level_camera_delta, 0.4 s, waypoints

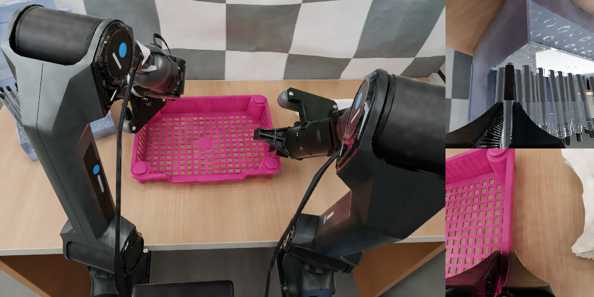R 122 538 434, -35 80 49, 93 37 6, 7. L -252 469 537, -77 46 44, -50 -1 -86, 9. Camera 581, 2 78 62, 100 -2 0

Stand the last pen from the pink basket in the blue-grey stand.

R500502498498500501494 L500520498500500496495
